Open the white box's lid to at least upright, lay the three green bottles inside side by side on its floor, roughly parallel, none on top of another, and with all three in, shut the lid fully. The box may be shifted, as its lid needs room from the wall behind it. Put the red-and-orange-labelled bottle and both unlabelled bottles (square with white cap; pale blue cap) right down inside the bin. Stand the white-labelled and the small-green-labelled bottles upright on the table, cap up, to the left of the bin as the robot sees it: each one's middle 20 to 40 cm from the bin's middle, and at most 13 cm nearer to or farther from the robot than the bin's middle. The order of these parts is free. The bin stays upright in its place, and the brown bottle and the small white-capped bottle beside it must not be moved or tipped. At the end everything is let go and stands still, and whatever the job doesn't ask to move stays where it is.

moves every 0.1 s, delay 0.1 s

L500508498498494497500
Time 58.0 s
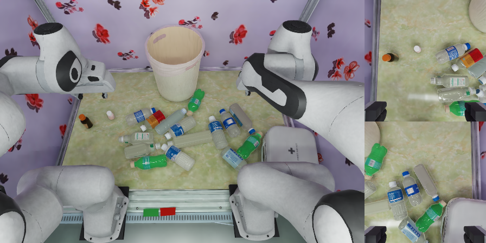C561 R568655366500600501600500500078e568570250 L410652360501600499600499505079e415570246

L501516496495487495500
L500529494491479491490
L501535494490474488490
L501539493489471487491
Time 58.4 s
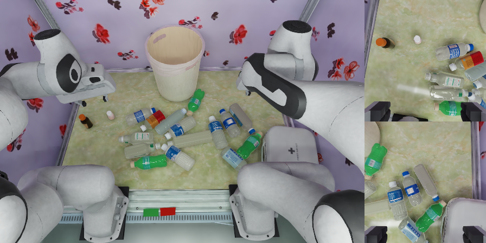C561 R568655366500600501600500500078e568570250 L411662358515598490593490534063e415567253

L501539493489471487500
L502538494489471488489
L501539494490471487500
L501539493490471487492
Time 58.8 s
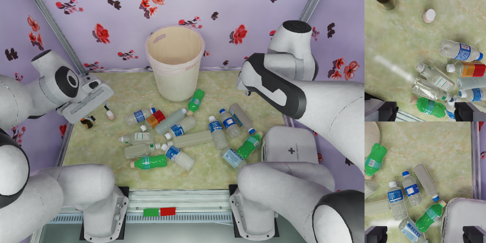C561 R568655366500600501600500500078e568570250 L411678354538591485567484573051e413564266

L501539493490470487500
L501538494489471488500
L502538494489471488500
L501537495490472488500
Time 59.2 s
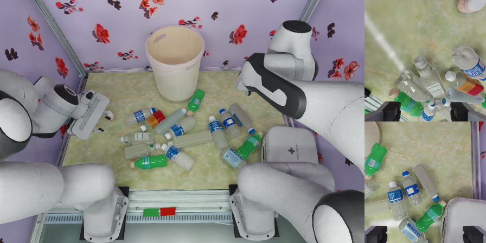C561 R568655366500600501600500500078e568570250 L412694351560580493525489596050e409564282

L501536496491473489500
L501526497494481491500
L501518499496488494500
L500506502498494497500
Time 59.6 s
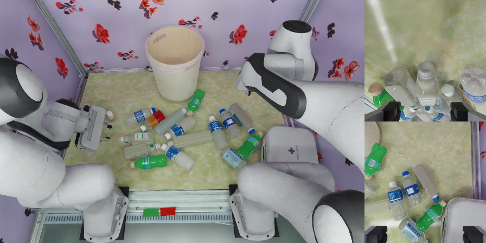C561 R568655366500600501600500500078e568570250 L412706349570571504495499600050e406565297

L499502501
hold
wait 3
L503514500
L507529499
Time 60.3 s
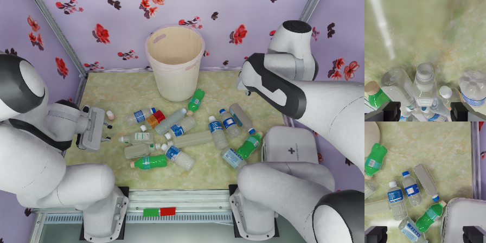C561 R568655366500600501600500500078e568570250 L412707349571571505493499600050e406568303

L512542500
L515541503
L515528504
L513519502
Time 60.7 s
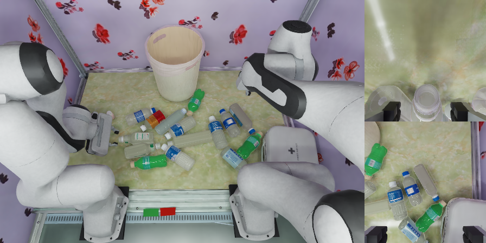C561 R568655366500600501600500500078e568570250 L417722349571570505494500600050e406574318

L507508501501500501495
L502504501500500501495
L500501501500500501495
L500501501500500500495
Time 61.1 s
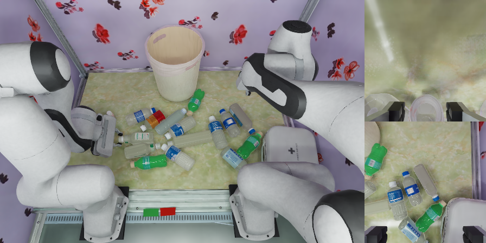C561 R568655366500600501600500500078e568570250 L419724349570571505494499600042e407576322

L500501500500500500495
L500501500500500500495
L500501500500500500495
L500500500500500500495
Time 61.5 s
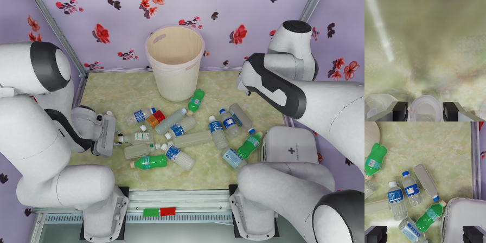C561 R568655366500600501600500500078e568570250 L419724349570571505494499600030e407576322

L500500500500500500495
L500500500500500500495
L500500500500500500495
L498486500500500500507
